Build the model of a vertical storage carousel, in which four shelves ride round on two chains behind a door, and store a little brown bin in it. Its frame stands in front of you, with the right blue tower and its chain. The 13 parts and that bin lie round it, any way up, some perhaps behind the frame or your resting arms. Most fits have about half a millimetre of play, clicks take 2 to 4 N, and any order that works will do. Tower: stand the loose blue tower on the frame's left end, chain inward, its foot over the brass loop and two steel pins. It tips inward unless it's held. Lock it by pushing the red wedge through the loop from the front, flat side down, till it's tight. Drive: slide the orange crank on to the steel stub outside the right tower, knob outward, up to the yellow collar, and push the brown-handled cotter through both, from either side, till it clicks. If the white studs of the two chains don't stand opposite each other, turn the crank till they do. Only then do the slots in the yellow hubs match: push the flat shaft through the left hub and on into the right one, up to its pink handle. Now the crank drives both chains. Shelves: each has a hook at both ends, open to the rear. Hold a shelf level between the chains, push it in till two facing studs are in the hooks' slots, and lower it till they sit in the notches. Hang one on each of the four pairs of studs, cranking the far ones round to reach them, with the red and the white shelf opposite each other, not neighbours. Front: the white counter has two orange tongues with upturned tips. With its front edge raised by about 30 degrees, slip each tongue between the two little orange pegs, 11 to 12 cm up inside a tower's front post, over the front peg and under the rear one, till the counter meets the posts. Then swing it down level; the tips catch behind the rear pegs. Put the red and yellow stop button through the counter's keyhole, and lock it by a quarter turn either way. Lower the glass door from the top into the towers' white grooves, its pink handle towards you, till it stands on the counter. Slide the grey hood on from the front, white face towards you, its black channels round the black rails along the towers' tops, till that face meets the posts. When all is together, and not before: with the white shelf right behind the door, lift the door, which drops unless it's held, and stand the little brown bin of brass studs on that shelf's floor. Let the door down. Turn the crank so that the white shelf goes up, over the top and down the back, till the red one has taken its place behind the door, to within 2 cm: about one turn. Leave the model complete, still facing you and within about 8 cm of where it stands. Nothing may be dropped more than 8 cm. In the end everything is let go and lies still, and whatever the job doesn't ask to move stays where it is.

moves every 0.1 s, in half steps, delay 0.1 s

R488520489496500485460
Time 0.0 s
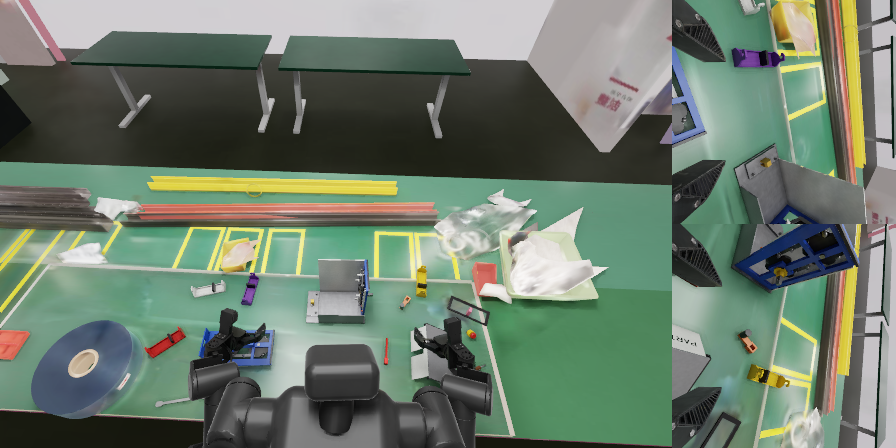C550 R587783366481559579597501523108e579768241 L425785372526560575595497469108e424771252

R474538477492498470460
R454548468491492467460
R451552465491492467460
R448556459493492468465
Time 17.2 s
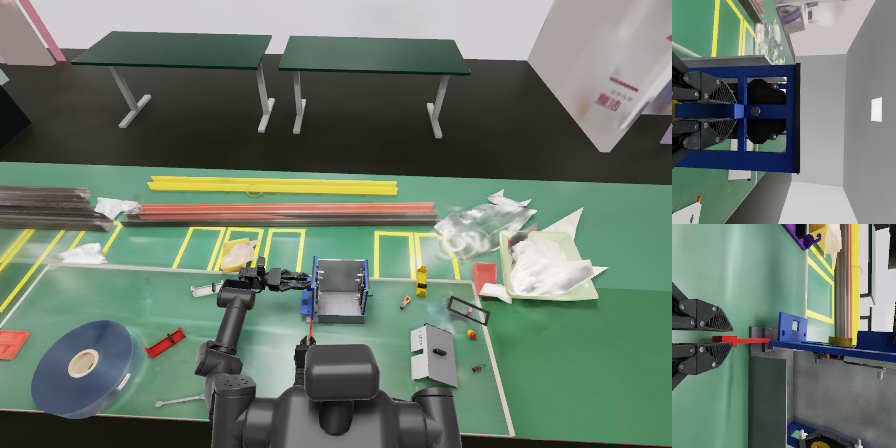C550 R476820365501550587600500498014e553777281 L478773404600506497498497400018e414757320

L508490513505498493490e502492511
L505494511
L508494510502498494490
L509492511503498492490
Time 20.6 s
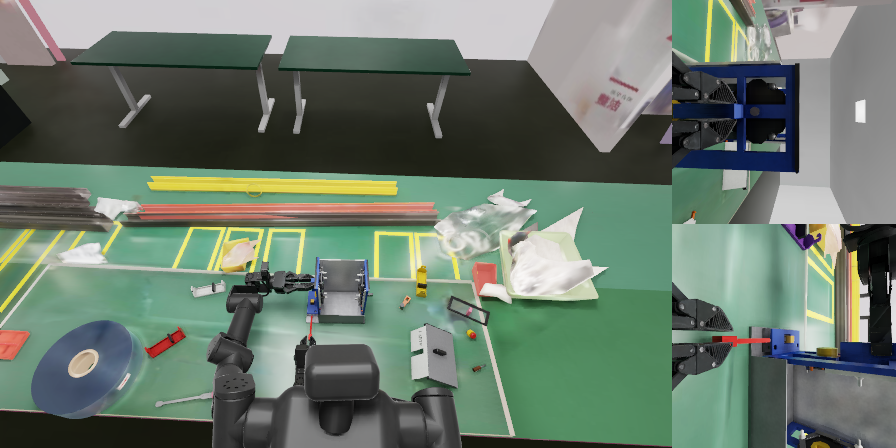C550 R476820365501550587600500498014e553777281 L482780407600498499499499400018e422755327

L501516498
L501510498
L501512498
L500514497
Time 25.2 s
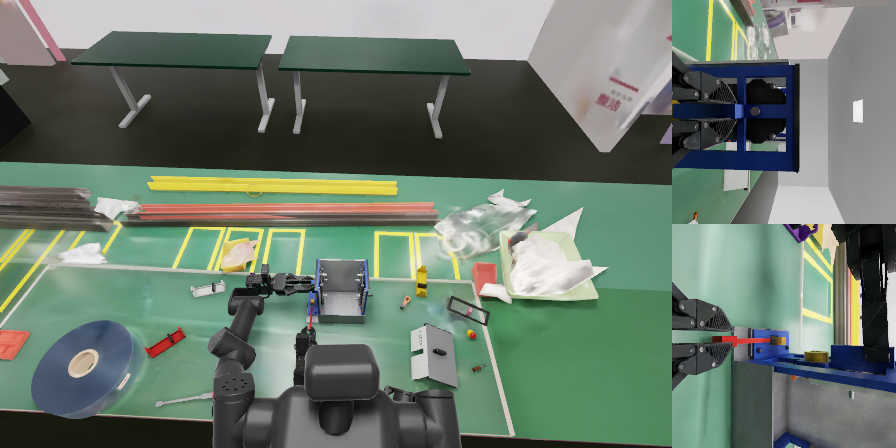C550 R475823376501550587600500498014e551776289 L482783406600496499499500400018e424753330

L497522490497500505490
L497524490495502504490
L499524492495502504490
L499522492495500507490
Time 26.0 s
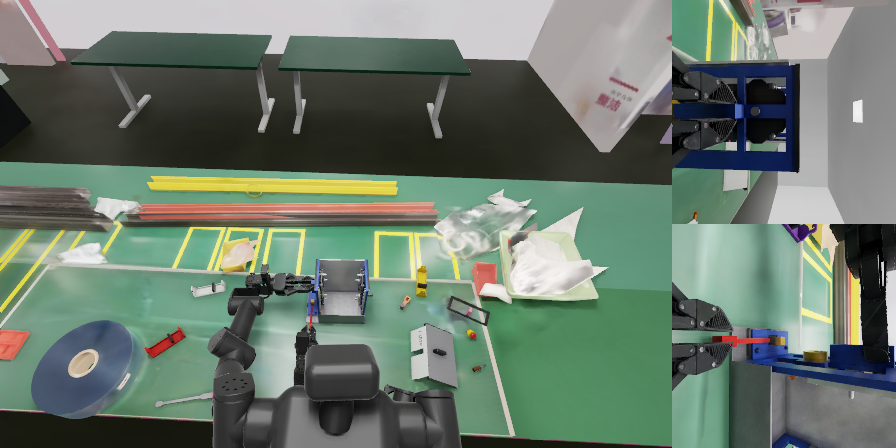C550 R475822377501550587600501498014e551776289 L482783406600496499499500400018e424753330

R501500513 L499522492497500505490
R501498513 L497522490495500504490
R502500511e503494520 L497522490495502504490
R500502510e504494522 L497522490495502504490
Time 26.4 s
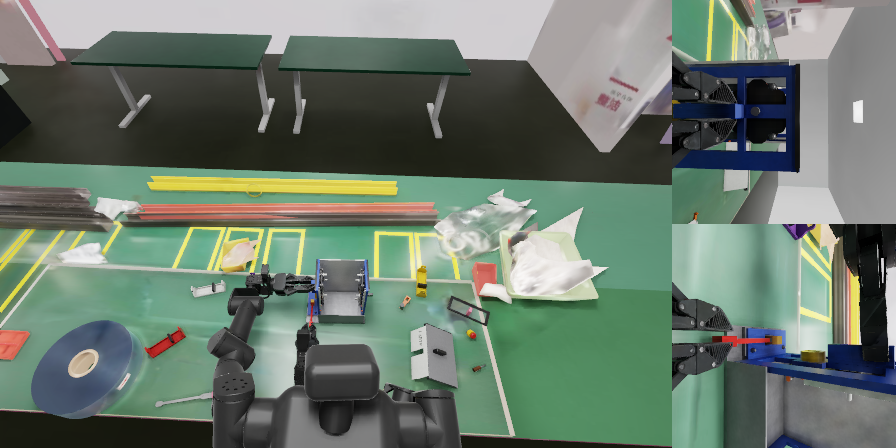C550 R476823380501550586600501498014e551775291 L482783406600496499499500400018e424753329

R501500513 L499522492497500505490
R502500511 L499522492497500505490
R502502511 L499522492497502505490
R500500510 L499522492495502504490
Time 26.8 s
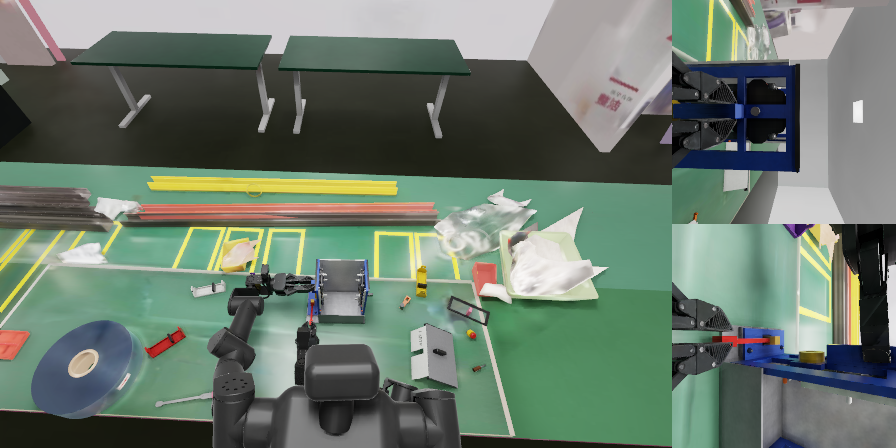C550 R476823382501550587600501498014e551774294 L482783406600496499499500400018e424753329

R501500513 L499522492495500504490
R501502513 L497522490497500505490
R502502511e502494518 L497522490497500505490
R500500510e502492521 L497522490495502504490
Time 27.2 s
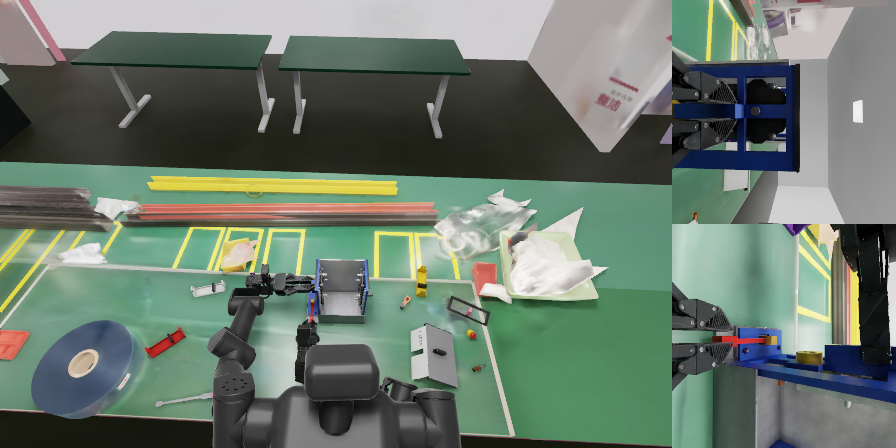C550 R476823384501550587600501498014e551774296 L482783406600496500499500400018e424753330

R501500513 L499522492495502504490
R502500511 L499522492495500507490
R500502510 L499522492495500507490
R499500512 L497522490495502504490
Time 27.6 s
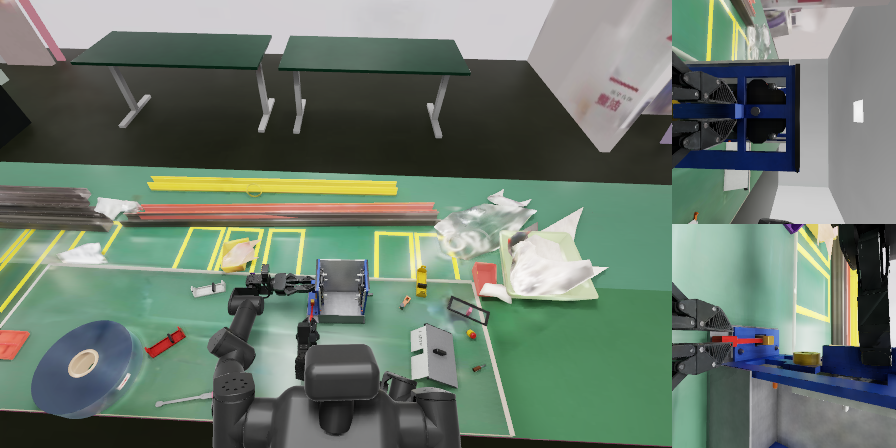C550 R476823387501550587600500498014e550773298 L482783406600496500500500400018e424753330

R502500511 L497522490
R501500506 L499522492497500505490
Re502496511 L499522492497500505490
Re503496510 L497522490495502504490
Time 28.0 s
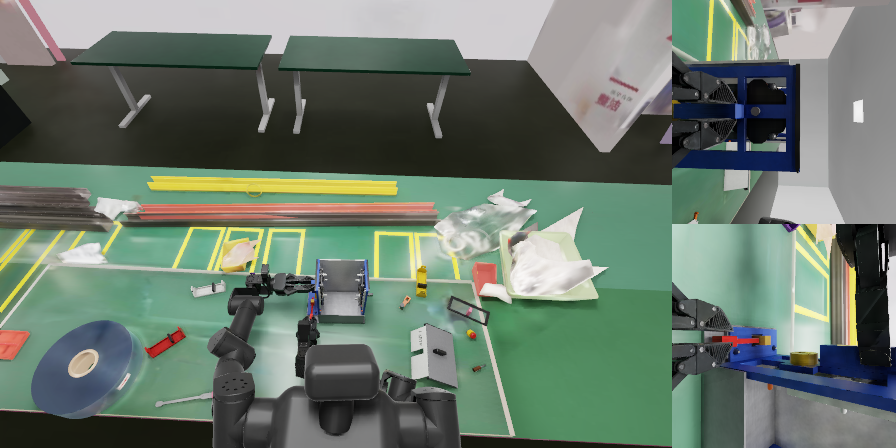C550 R476823388501550587600501498014e550773299 L482783406600496499499500400018e424753330

L497522490495502504490
L499522492497500505490
L499522492497500505490
L497522490495500504490
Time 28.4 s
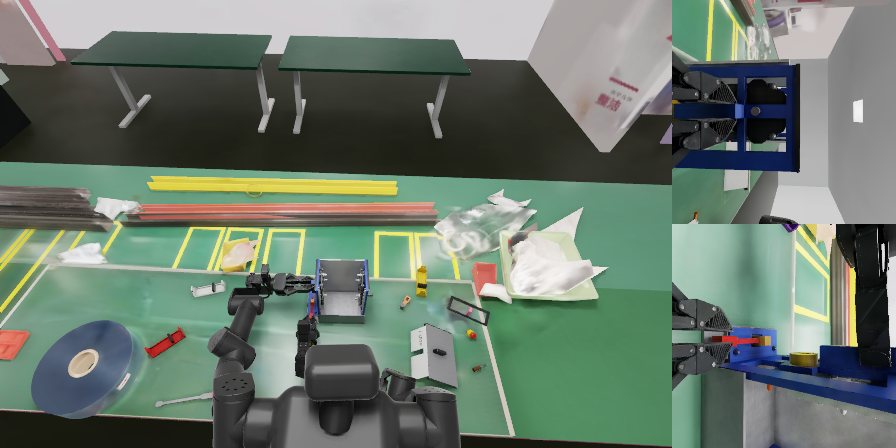C550 R476823388501550587600501498014e550772300 L482783406600496499499500400018e424753330

L497522490495502504490
L499522492495502504490
R501500506 L499522492497500505490
R501498508 L499522492497500505490e493506493
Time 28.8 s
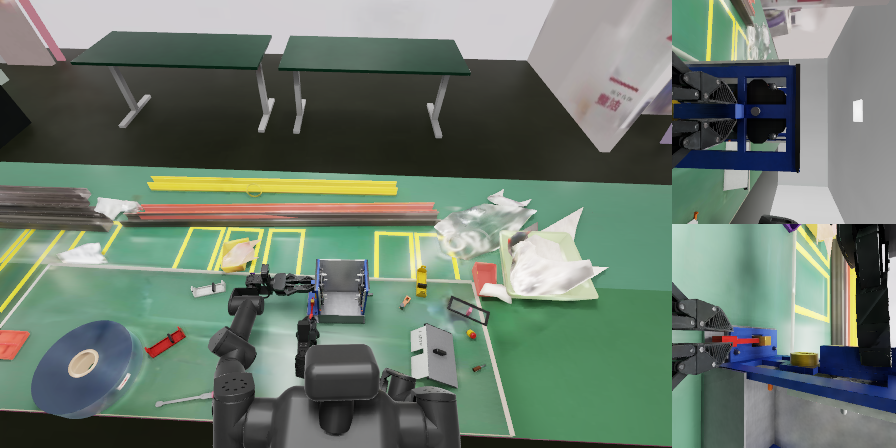C550 R476823388501550587600500498014e550772300 L482783406600496499499500400018e424753330

R502496511 L497522490495500504490
R502496511 L499522492495502504490
R502494514503502500490 L499522492497502505490
R504494515 L499522492497500505490e495504494
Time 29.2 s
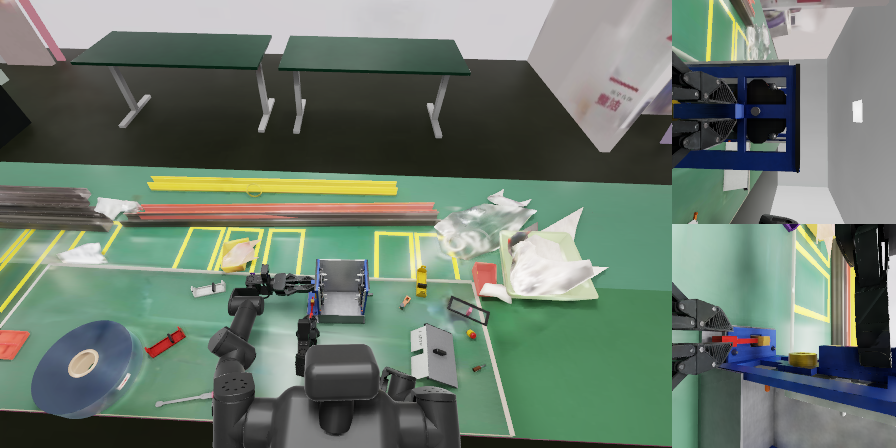C550 R476823389501550587600500498014e550772301 L482783406600496499499500400018e424753330

R506492516e505492518 L500522490497500505490
R507490517e507492522 L498522489495502504490
R508486520504500501490 L497522490495502504490
R508486523 L499522492497502505490
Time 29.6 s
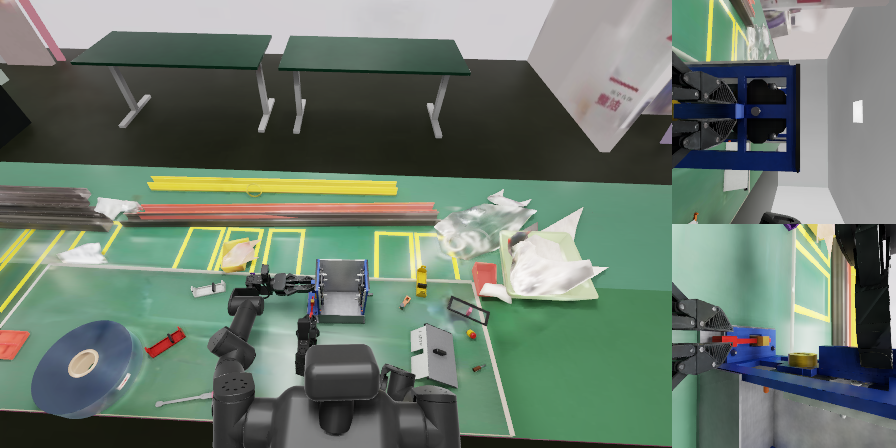C550 R476823390501550586600500498014e550771303 L482783406600496499499500400018e424753330

R509486521 L500522490497500505490
R508486520506504499490 L498522489497502505490e492508490
R500500500500500500490 L499522487495502504490
L498522489495502504490
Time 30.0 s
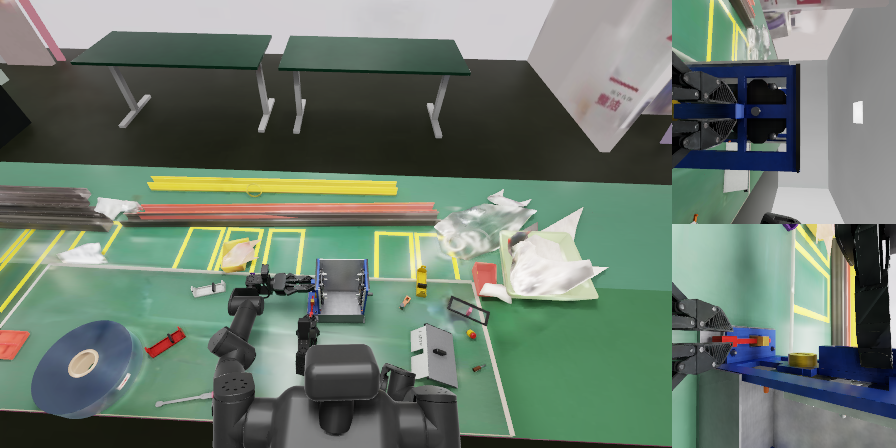C550 R476823390501550587600500499014e551771303 L482783407600496500500500400018e424753330

L499522487495502504490
L499522487497502505490
L499522487497502505490
L498522489495502504490
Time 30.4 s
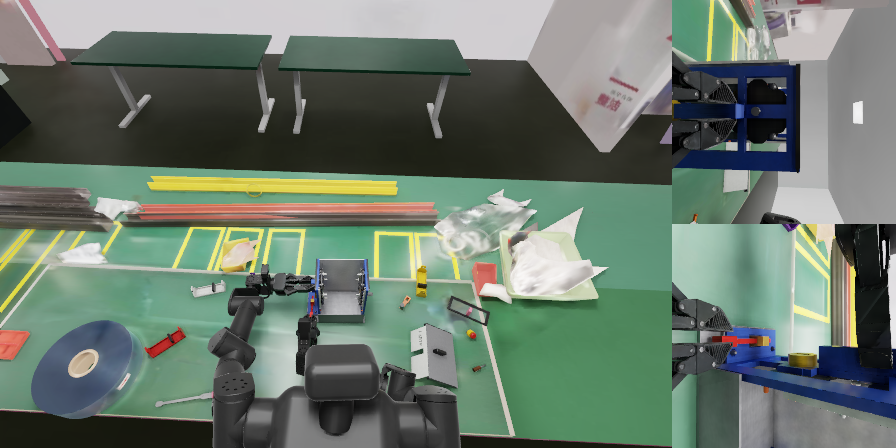C550 R476823390501550587600501499014e551771303 L482783407600496500500500400018e424753330

L498522489495502504490
L498522489497502505490
L497520490
L497520493496500502490
R500498503500502500514 L499520492
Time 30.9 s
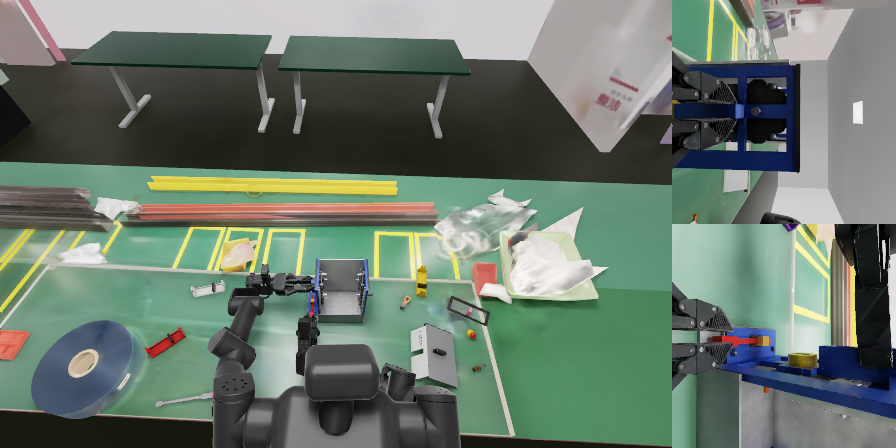C550 R476823390501550586600501499014e551771303 L482783407600496500500500400018e424753330

R500498503500502500506 L499520492
L497520490
R505500503 L497520490
R505500503 L499520492
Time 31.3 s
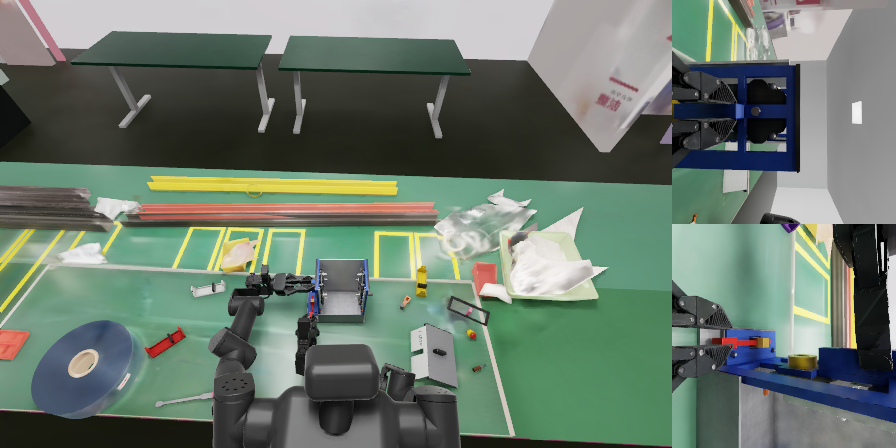C550 R475823390500550586600501499019e550771303 L482783407600495500500500400018e425753330

R505500503 L497520493
R505500503 L496520492
R505500503 L499520492
R504486481 L499520492
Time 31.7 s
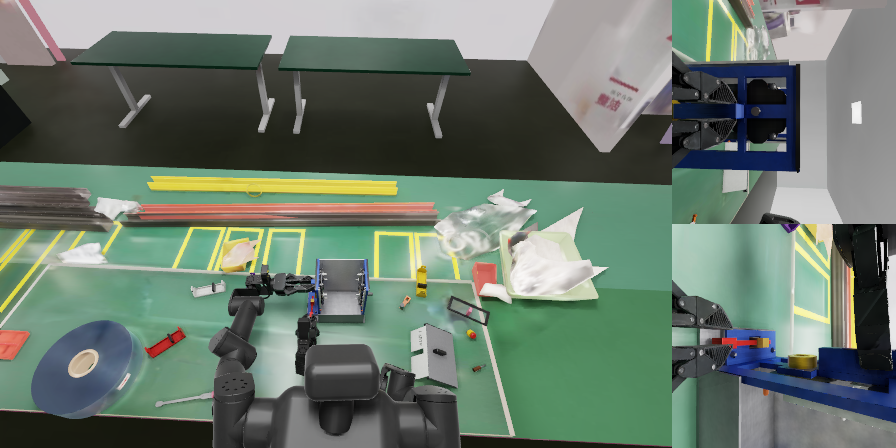C550 R475823390500550586600501499019e551771302 L482783407600495500500500400018e425753330

R504474459 L497520490
R502474445 L497520490
R497478439 L497520493
R524486456496502509528 L497520493
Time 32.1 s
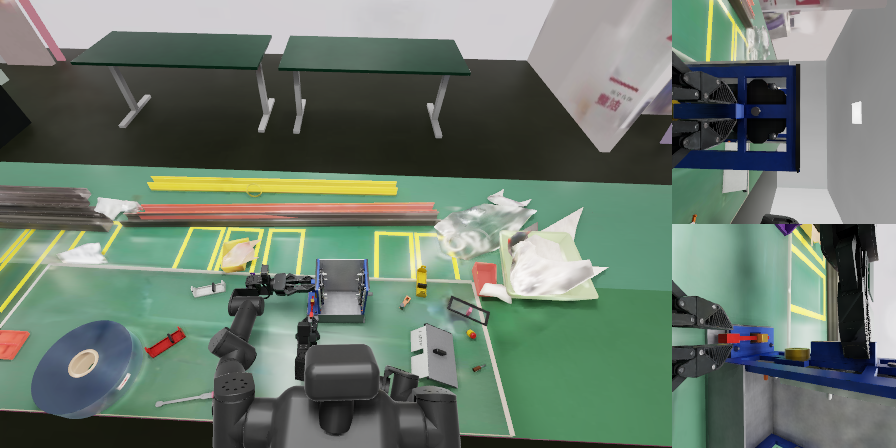C550 R476817382502550587600501497019e556772300 L482783407600495500500500400018e424753330

R554498475493508517528 L497520493495500504490
R575506487491512520521e564512454 L497520490495500504490
R544506489494506513508e535510461 L497520490
R548506487496508509500 L497520490
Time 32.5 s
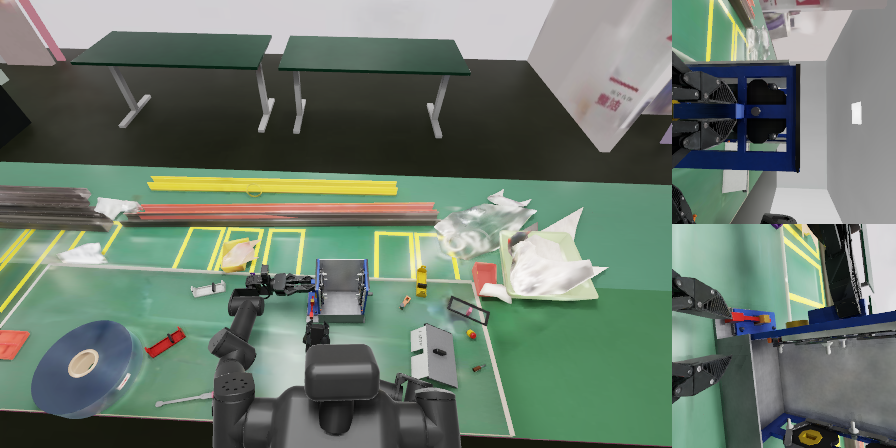C550 R488816379501553585599512491046e565774295 L482783407600495500500499400018e424753330

R558500487496510512500 L497520493
R572500487495514514500 L497520493
R550502488496510509500 L497520493
R550502488497508505500e528502461 L497520493
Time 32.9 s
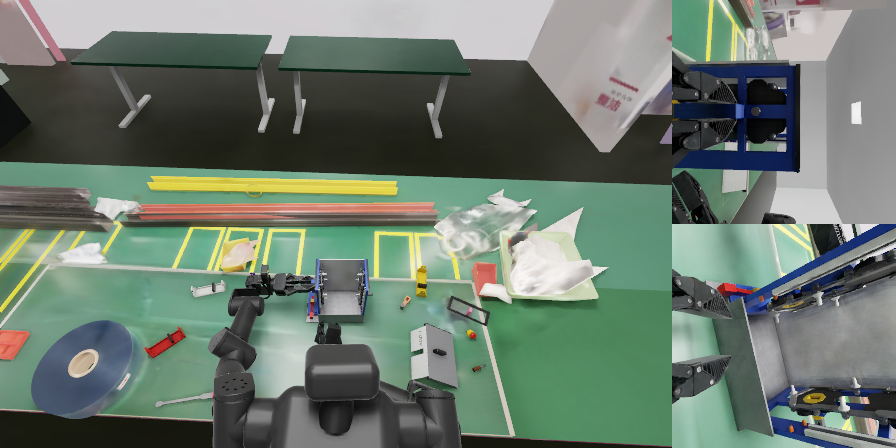C550 R499815378503554584597520484046e573774289 L482783407600495500500499400018e424753330

R561498489499508504500e533502453 L497520493
R574500489498512506500 L497520493
R552502488499508504500 L499520492
R549500490502506501500 L499520492
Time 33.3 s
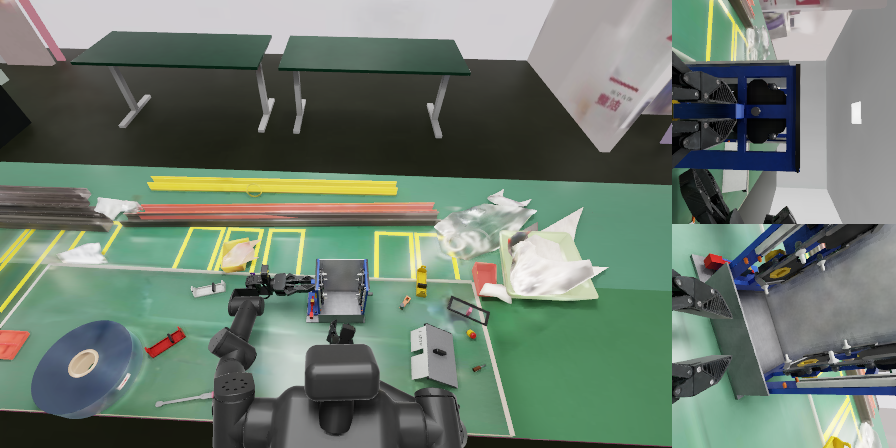C550 R512813377507554584595523477046e580773282 L482783407600495500500499400018e424753330

R561498489500508500500 L497520490e496496502
R573496490501508498500e534492455 L496520492e495494504
R550498491501506498500e518496457 L499522492497502505490
R551504490501506498500 L499520492497502505490
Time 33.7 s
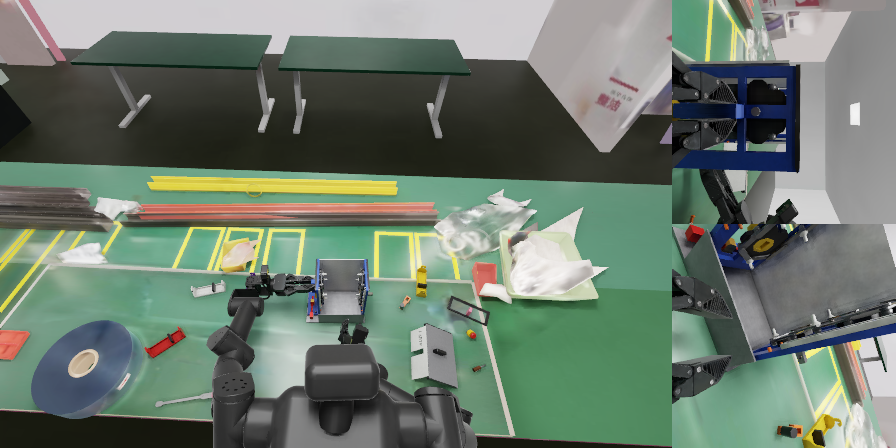C550 R522812377511552585594523474046e586772278 L482783407600495501501499400018e424753330

R561500494502506497500 L497520493497502505490
R574498496503508492500 L497520493497502505490
R549500496502506494500e517492475 L497520493497500505490
R550504506500506493500e508496479 L497520493497500505490
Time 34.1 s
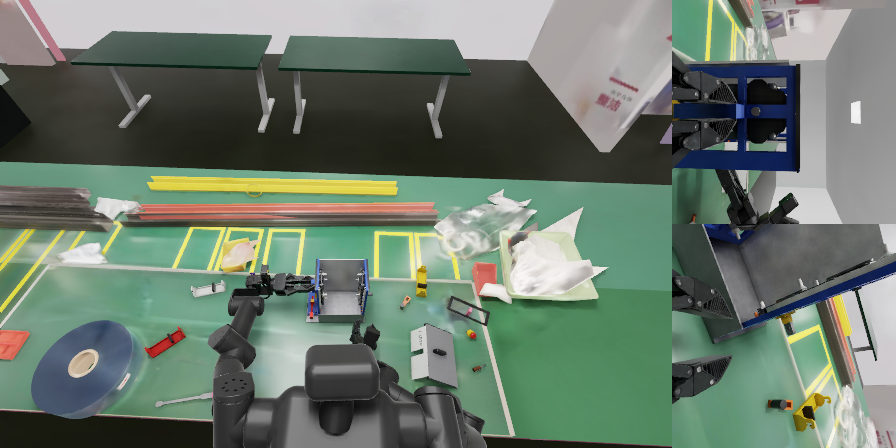C550 R536810377517549586593520469046e592769274 L482783407600495500500500400018e424752331

R558508514500508493500 L497520490497500505490
R568508521501510491500 L497520490497500505490
R547510513500508493500 L497520490
R542512520497510493500 L497520493e503500502
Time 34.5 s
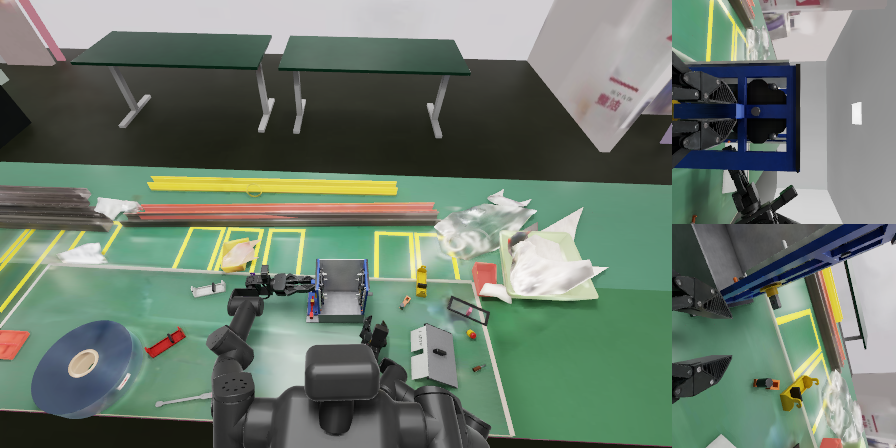C550 R547811380525547585592516464046e594768272 L482783407600495501501500400018e423752330

R550514533497512493500 L497520493495502504490e503498502
R559514541499514492500e483510507 L497520493495502504490
R541512529499510494500e481510499 L497520493
R539514525495512497500 L497520493
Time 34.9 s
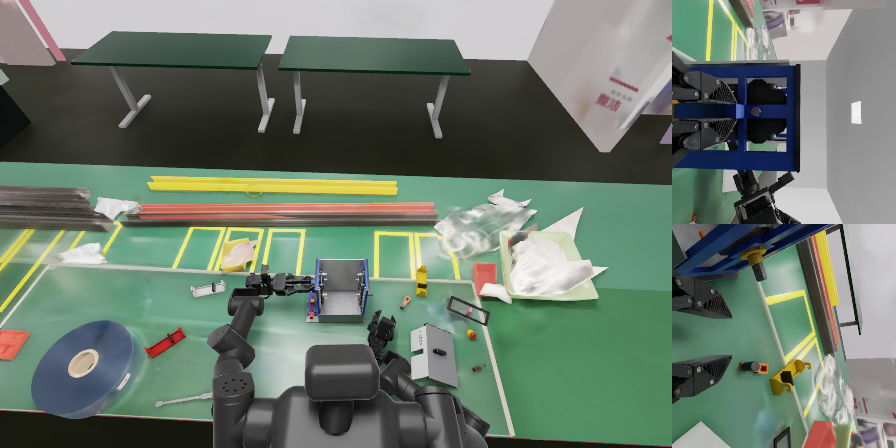C550 R558812388534545582589511456046e592769275 L482783407600495500500499400018e424752331

R546520532493514495500 L499520492
R552516541496516495500 L499520492
R539514532496514495500 L499520492
R529516525494512498500e471512516 L497520493
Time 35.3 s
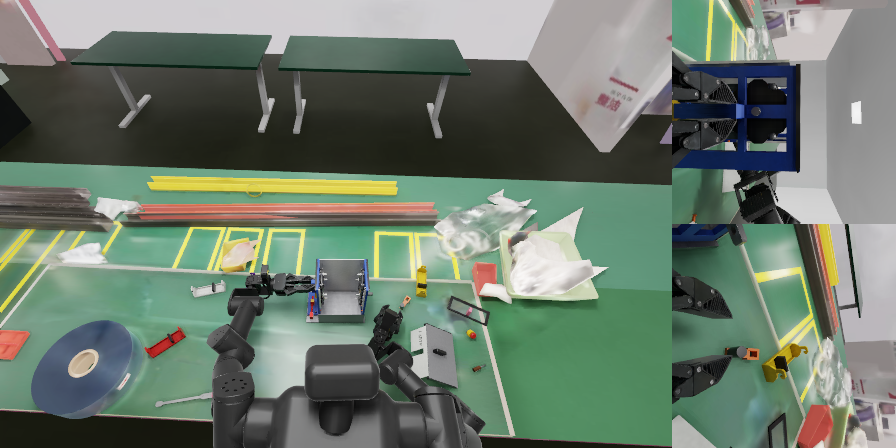C550 R567815394544546577585506448046e589770279 L482783407600495500500500400018e424752331

R523516523493512500500e470512515 L497520493
R522516521493510500500 L497520493
R517512517494508498500 L497520493
R514510512496508499500 L499520492
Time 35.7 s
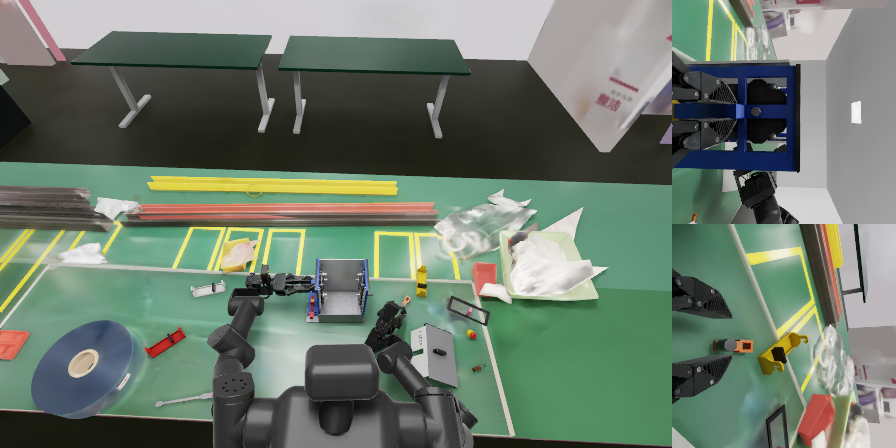C550 R572817399550549572581503441046e585772282 L482783407600495500500499400018e424752331

R508510510496506499500 L499520492
R505510506 L499520492
R505510506497504500500e482506502 L497520493
R505510506e479508502 L497520493
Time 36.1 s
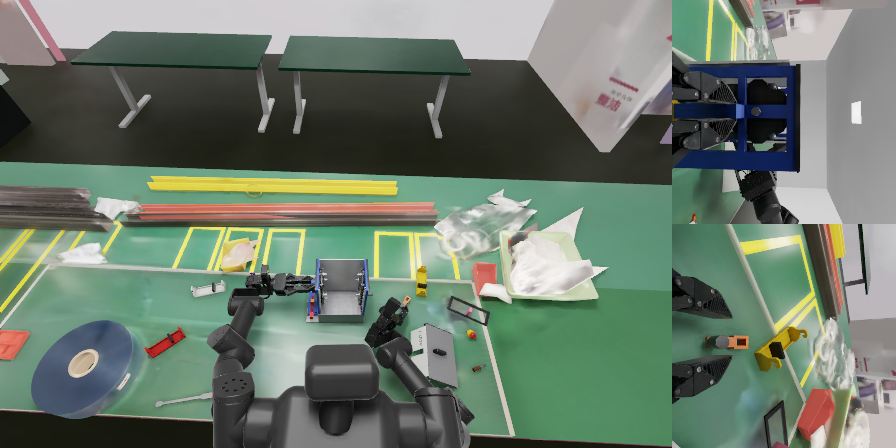C550 R575818401553549569579502439046e583772285 L482783407600495500500499400018e424752331

R505512503496504499500 L497520493
R504512501496504499500 L497520493
R499508502 L497520493
R497504500 L497520493
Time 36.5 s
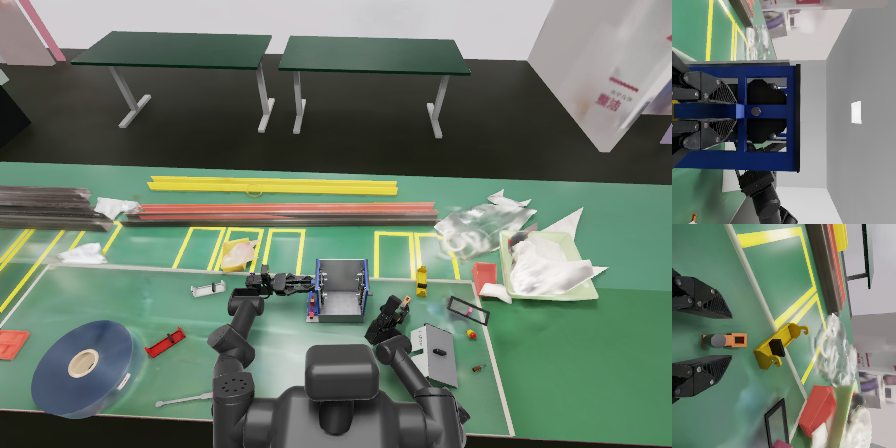C550 R576819402554550567577501437046e581773286 L482783407600495500500499400018e424752331

R497506498 L497520493
R497504498 L497520493
R495506497 L497520493
R495506497 L497520493
R497504498 L497520493
R497504498 L497520493
R497502498 L497520493
L499520492
L499520492
L497520493
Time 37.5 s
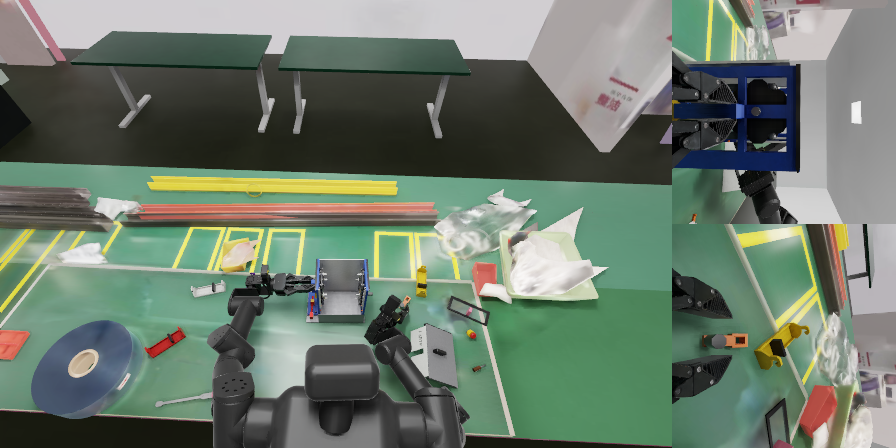C550 R576820402554550567577501437046e580773286 L482783407600495500500499400018e424752331

L497520493
L497520493
L497520493
L499520492
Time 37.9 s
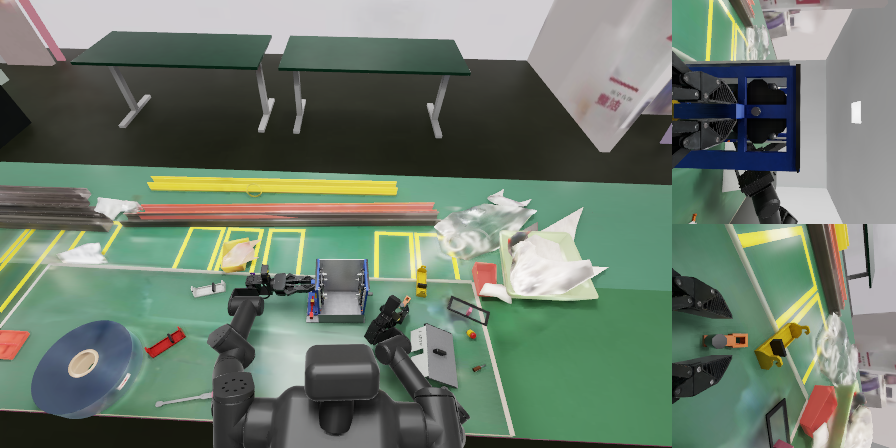C550 R575820402554551567577501437046e580773286 L482783407600495500500499400018e424752331

R513516516497500500500 L499520492
R524530529 L497520493
R523518523 L497520493
R519512521 L497520493
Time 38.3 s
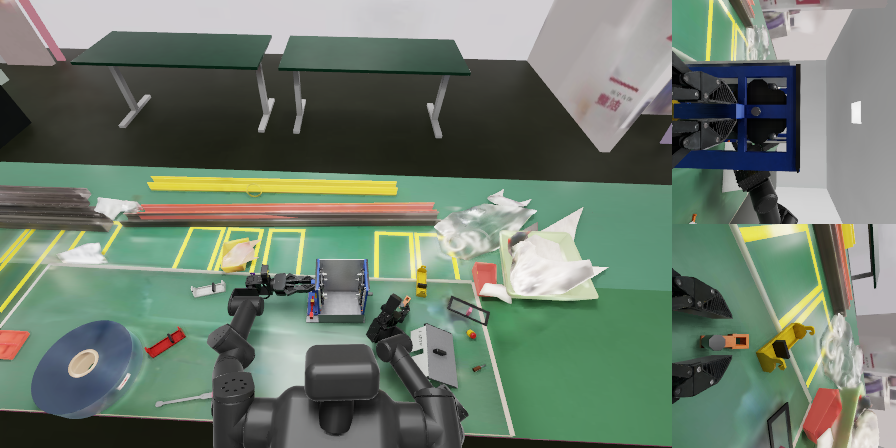C550 R578824405554552566578500437046e580772288 L482783407600495500500499400018e424752331

R519514525499500502500 L497520493
R522514525 L499520492
R517508521 L499520492
R513508516 L497520493
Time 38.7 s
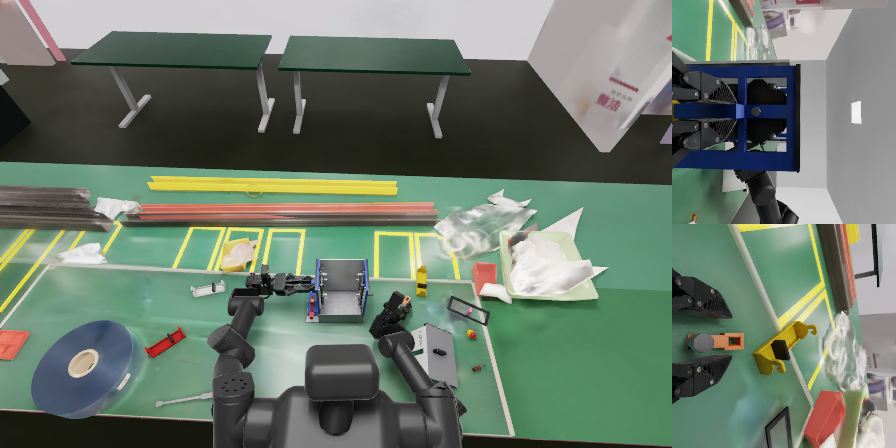C550 R581827409554553566578500437046e579772291 L482783407600495500500499400018e424752331

R512506514 L497520493
R511504512 L497520493
R511502512 L497520493
R508500510 L499520492
